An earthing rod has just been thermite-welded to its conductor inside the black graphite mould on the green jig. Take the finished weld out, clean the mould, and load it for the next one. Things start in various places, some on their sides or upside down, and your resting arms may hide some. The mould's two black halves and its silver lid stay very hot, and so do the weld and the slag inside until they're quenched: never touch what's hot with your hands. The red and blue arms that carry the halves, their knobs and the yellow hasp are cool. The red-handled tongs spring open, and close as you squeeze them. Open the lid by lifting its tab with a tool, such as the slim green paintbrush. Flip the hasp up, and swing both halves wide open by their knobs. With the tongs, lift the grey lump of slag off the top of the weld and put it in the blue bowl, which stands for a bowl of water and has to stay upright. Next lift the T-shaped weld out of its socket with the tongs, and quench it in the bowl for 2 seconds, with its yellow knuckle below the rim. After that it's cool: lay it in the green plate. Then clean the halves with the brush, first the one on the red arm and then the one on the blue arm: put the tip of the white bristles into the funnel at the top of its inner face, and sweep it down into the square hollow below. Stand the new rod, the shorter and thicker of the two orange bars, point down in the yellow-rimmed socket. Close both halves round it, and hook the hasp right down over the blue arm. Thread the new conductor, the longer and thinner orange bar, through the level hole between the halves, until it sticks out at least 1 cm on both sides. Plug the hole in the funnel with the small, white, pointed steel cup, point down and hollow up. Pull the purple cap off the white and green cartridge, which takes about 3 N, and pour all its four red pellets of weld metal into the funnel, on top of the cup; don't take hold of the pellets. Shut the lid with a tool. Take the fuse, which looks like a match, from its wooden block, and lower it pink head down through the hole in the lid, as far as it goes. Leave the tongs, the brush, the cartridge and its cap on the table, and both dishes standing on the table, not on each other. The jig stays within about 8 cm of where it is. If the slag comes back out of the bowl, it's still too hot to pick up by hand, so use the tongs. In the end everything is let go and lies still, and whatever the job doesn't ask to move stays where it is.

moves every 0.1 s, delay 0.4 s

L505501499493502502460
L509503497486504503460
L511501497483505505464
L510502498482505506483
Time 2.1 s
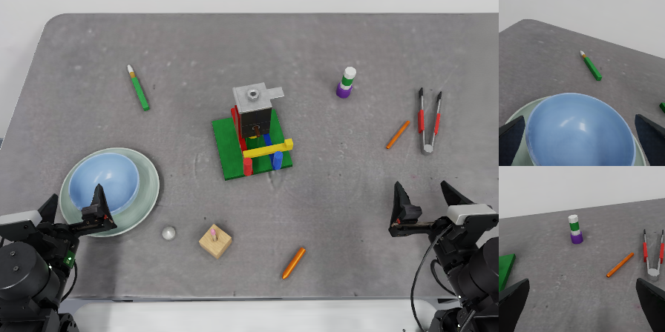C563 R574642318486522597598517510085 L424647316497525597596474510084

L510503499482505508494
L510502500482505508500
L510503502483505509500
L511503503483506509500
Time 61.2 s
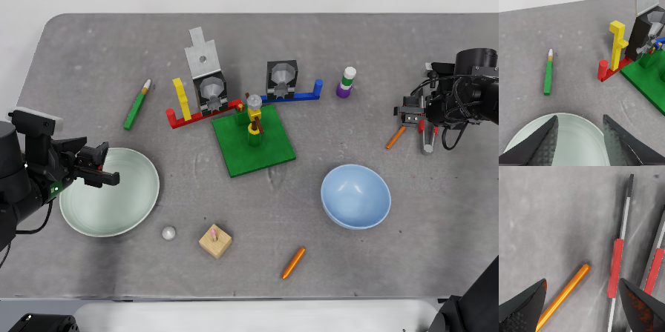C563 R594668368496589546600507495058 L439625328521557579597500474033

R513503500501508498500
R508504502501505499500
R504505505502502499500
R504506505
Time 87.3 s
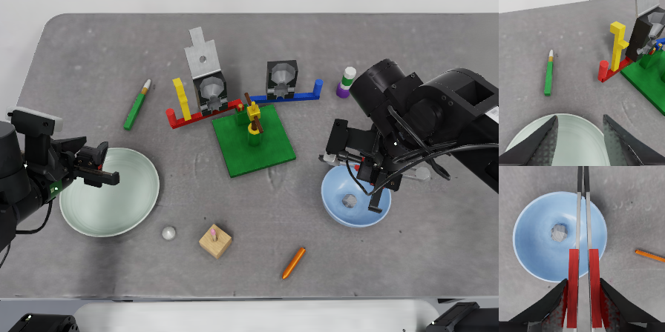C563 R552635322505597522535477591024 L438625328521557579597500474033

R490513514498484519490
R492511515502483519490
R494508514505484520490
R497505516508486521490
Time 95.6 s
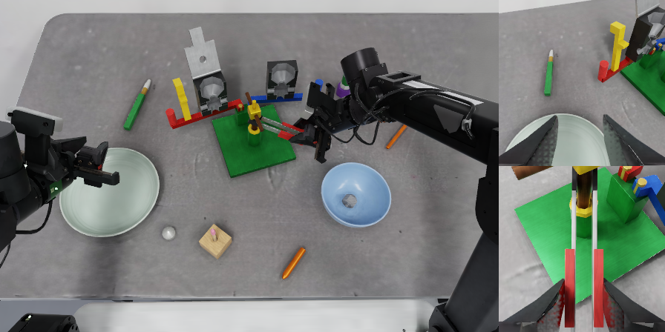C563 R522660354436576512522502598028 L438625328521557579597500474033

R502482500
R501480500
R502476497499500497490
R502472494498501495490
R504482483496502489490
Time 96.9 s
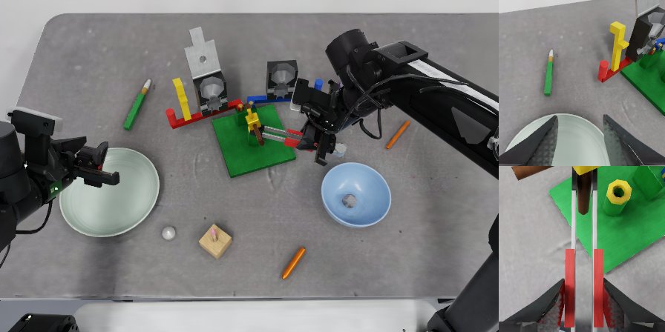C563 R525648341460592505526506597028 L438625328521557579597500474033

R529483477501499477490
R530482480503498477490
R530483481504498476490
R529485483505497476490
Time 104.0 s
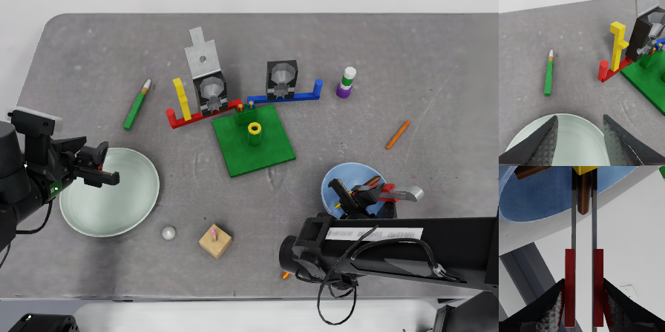C563 R559645316562527574441453566028 L438625328521557579597500474033

hold
hold
hold
hold
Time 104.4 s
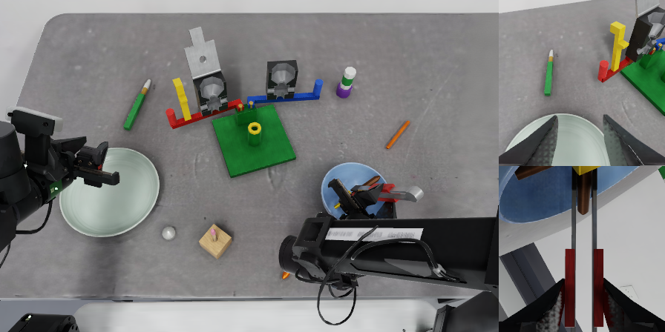C563 R559645316561527574441453566028 L438625328521557579597500474033

hold
hold
hold
hold
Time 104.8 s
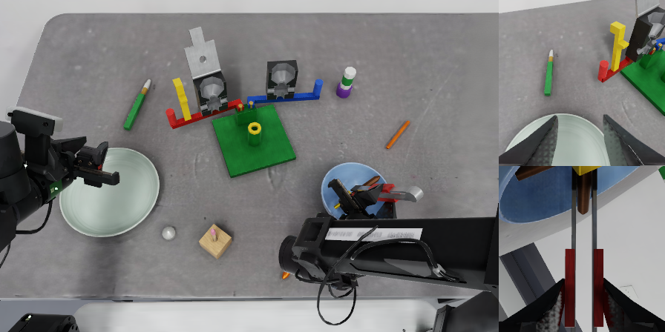C563 R559645316561527574441453566028 L438625328521557579597500474033

hold
hold
hold
hold
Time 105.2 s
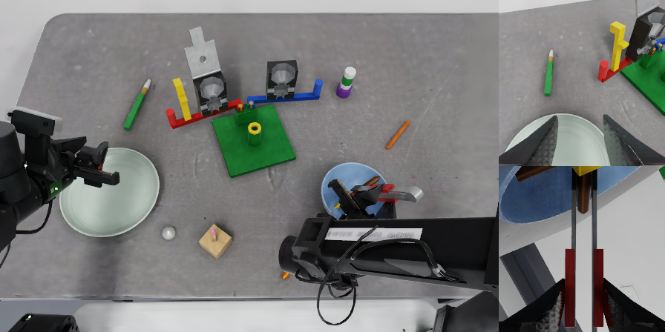C563 R559646316562527574441453566028 L438625328521557579597500474033

hold
hold
hold
hold
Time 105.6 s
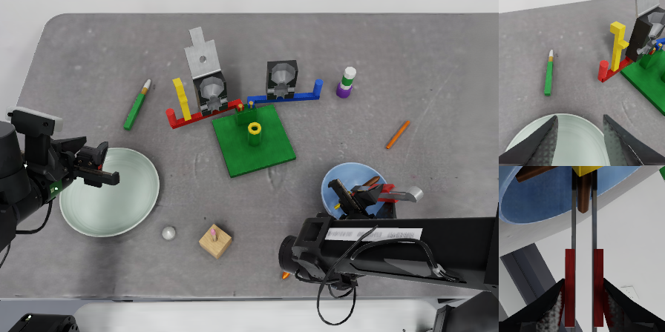C563 R559646316562527574441453566028 L438625328521557579597500474033

hold
hold
hold
hold
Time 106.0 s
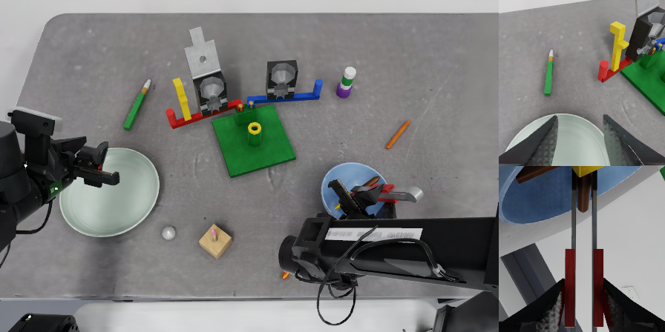C563 R559646316562527574441453566028 L438625328521557579597500474033

R500489500 L485499499500494500500
R500479500 L469498498500487500500
R499477501 L471499498500487500500
R498474503 L470500496500487500500
R498471503 L466499494500485500500
R497474503503498500490 L472500494500487500500
R484482508501497501490 L474500492500488500500
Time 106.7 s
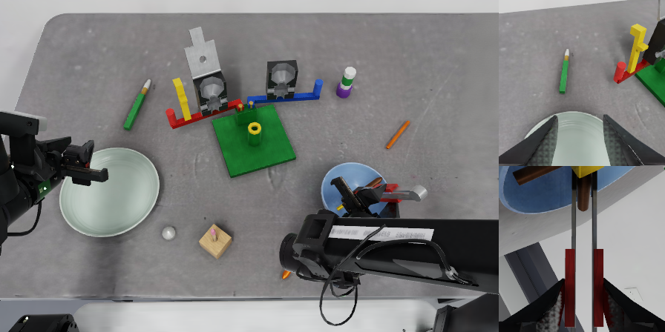C563 R560643315563530572443455569028 L432624328513556582599501484033

R470488513499496502490 L470500490500486499500
R468491514499495502490 L472500490500487499500
R467496513499495501490 L475500490500488500500
R464500514499494502490 L475500489500488500500
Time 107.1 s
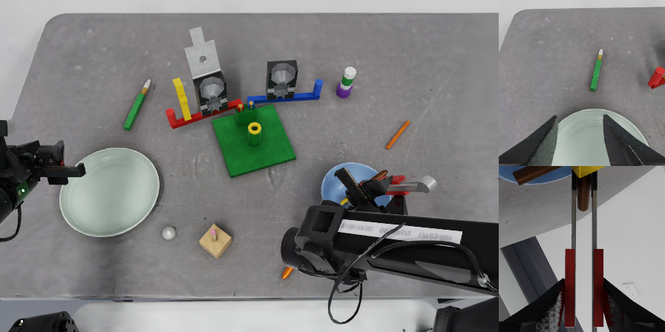C563 R559635315563530572443455569028 L420623326498555583600501501033

R461501514499494503490 L474500487500487500500
R473499511500496502490 L483501491500491499500
R474499510500495501490 L484501490500491499500
R468500512500494502490 L481500487500489500500
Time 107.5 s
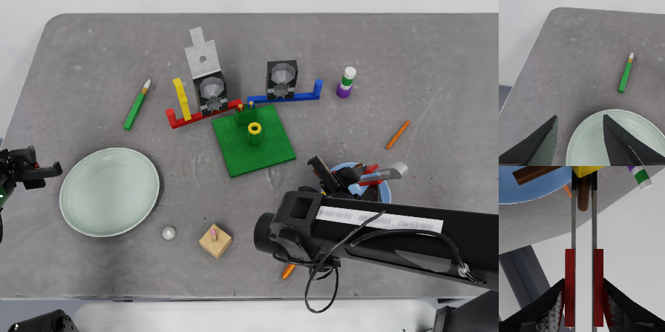C563 R547634319559536573441457569028 L410622322484554582598501518033

R460501514500493503490 L477500484500487500500
R472499510501495502490 L484501489500491500500
R473499510501495502490 L485501488500491499500
R467499511500494502490 L482500485501489499500
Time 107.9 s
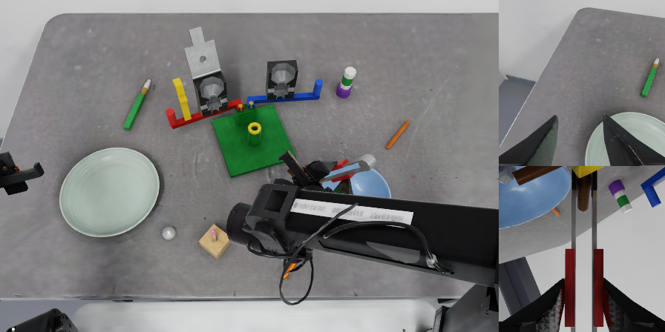C563 R536636322554540574438459568028 L402621318473554580595501531033

R459500512500493503490 L480500482501487500500
R472498509501495502490 L488501488500491500500
R473498509501495502490 L487501487500491500500
R467499510501494502490 L484500483500489499500
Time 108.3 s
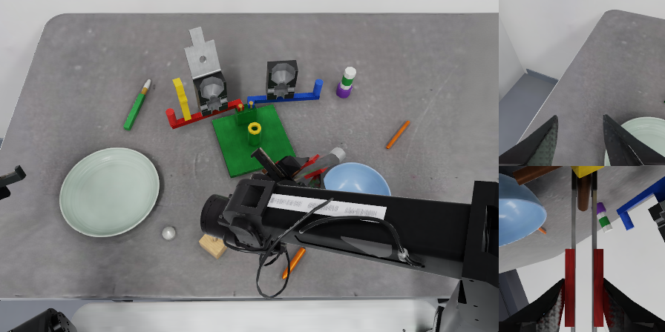C563 R525638325548545575435460565028 L395621313462553576590501544033

R459501511501493504490 L482500480501487499500
R472499508502495503490 L489500486501491500500
R472497508502495502490 L489499486501491500500
R466497509502493502490 L487500481500489500500
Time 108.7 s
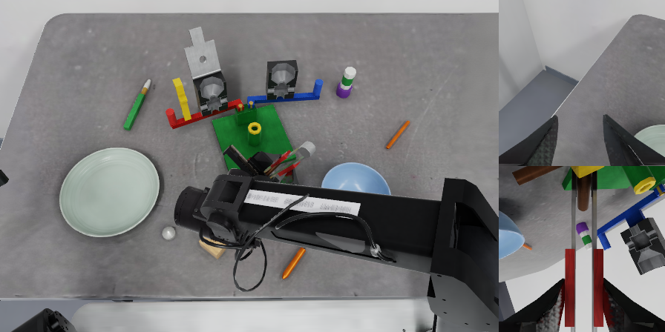C563 R514640327542549576432461562028 L389621308452552571583502556033

R459499509501492504490 L485500478500487500500
R471498507502494503490 L490501485500491500500
R471497507502494503490 L491500484501491500500
R465497508502493503490 L490500480501489500500
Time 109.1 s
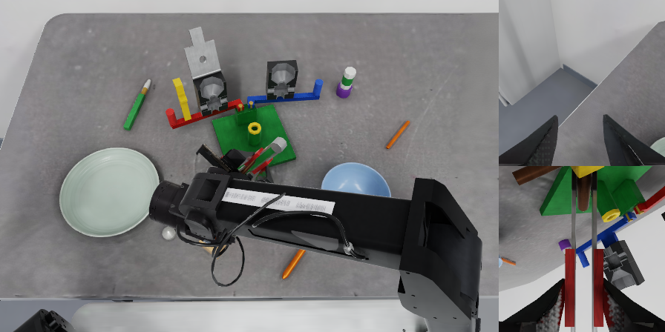C563 R502642329535552578428461558028 L384620301443551564575501566033

R458498508502492504490 L489500477501487500500
R471497506503495503490 L492501485501491499500
R471496506503494503490 L497502493500496499500
R465495506503493503490 L500502498
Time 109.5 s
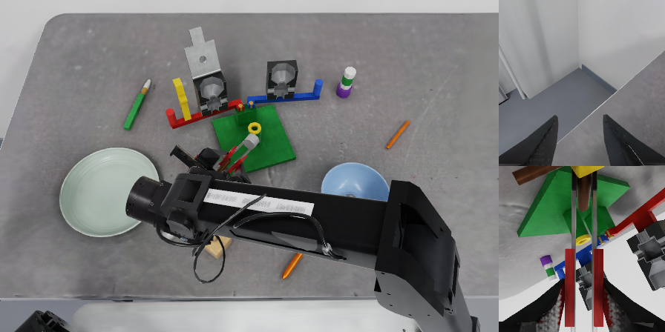C563 R491643331527555579424461553028 L379619294434550556565501576033

R457496506503491504490
R470496504503494503490
R471495505504494503490
R465494505504493504490
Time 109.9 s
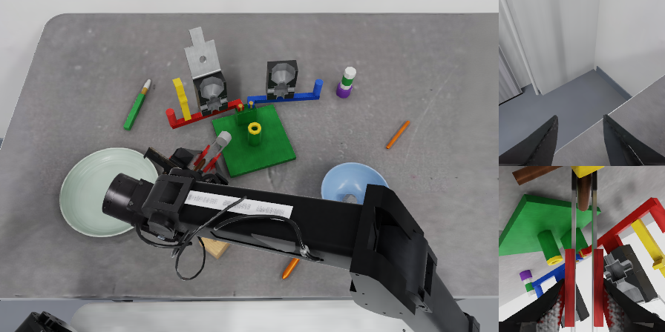C563 R479644332519556581421460546028 L377619290429550550557501582033

R457495504504491505490
R469495503504494504490
R470493503505494504490
R469492503505493504490
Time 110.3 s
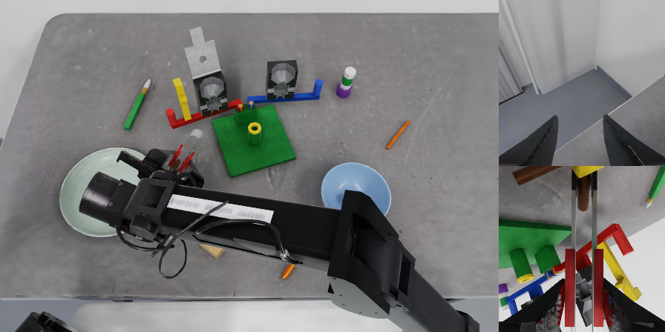C563 R467645333509557582417459538028 L377620289429550549557500582033

R467492502505493505490
R471492501504494504490
R479492502504496504490
R484495503504497504490
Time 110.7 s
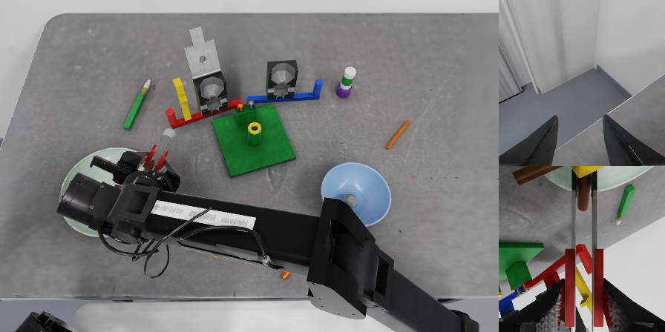C563 R456646333500556583414457528028 L377620289429550549557500582033

R486497503504498504490
R487499502504499504490
R488499502504499503490
R488496502504499504490
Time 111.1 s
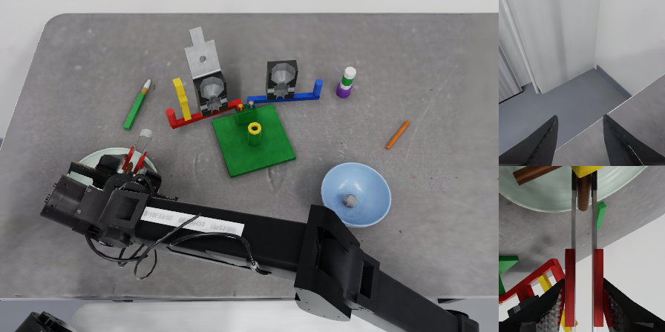C563 R447646332491555583413455520028 L377620289429550549557500582033

R489495503504499505490
R489495503504500505490
R491496502503500504490
R494495502503501503490
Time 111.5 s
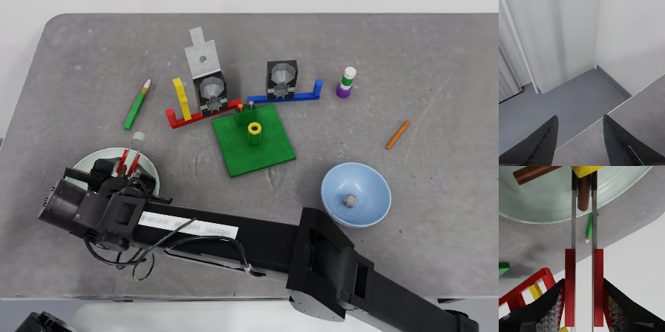C563 R444648331488554584412455516028 L377620289429550549557500582033

R496493503503501504490
R497493503503502504490
R497492503503502504490
R497491503503502504490
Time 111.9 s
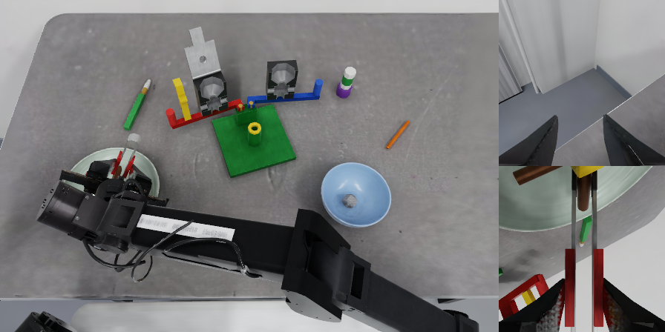C563 R441649331486553584412454514028 L377620289429550549557500582033

R497492503503502503490
R497492503503502504490
R498492503503502503490
R498493503503502503490
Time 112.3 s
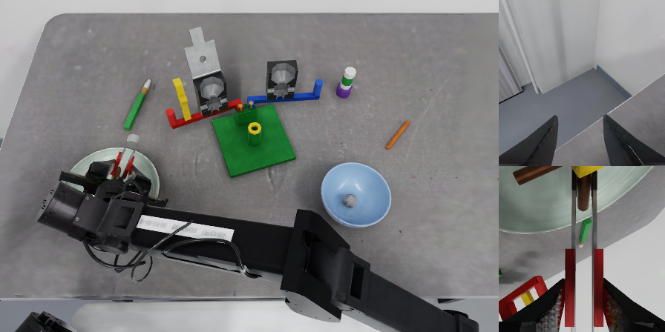C563 R441649331485553584412454514028 L377620289429550549557500582033

R498492503503502503490
R498492503503502504490
R498492503503502504490
R498492503503502504490
R497491503503502504490
R497491503503502504490
R496494504503502504490
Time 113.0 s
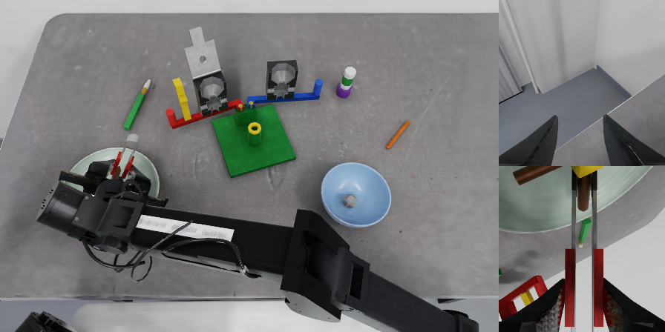C563 R441649331485553584412454514028 L377620289429550549557500582033

R495499505503502504490
R495504505503502504490
R496507505503502504490
R497502505503502504490
R497497505503502504490
R498494505503502504490
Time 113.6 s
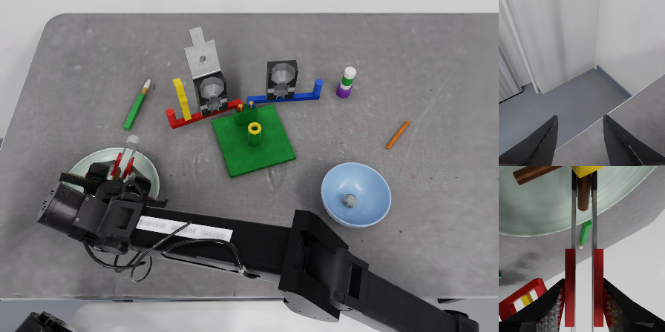C563 R441651331485553584412454514028 L377620289429550549557500582033

R498493505503503504490
R500495504503502502514
R501495503503502502506
R500495503502502502500
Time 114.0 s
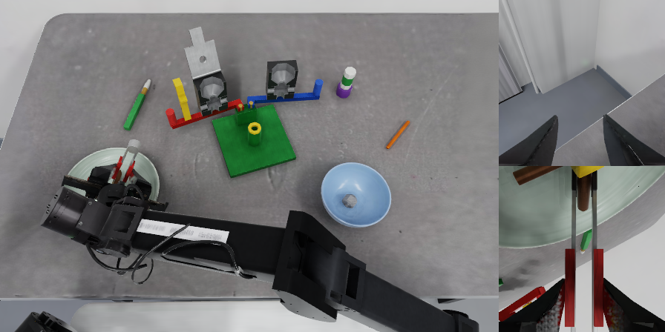C563 R440653331485553584413453513028 L377620289429550549557500582033

R500495503
R500496502
R500497502
R500497502
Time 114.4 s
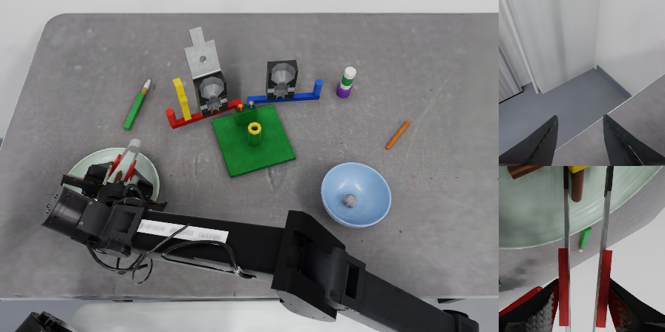C563 R440653332485551584413452514037 L377620289429550549557500582033

R500497502
R504490503
R508484504
R511478505
R511476505
R507474503501501501465
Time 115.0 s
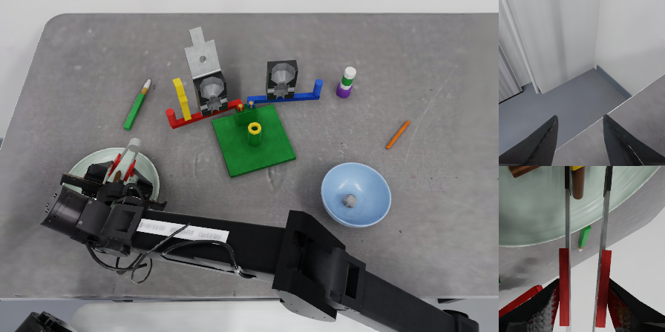C563 R440653332485551584413452514036 L377620289429550549557500582033

R503470501501500500465
R501479501501500500477
R501488500501500500478
R501496500501501500478
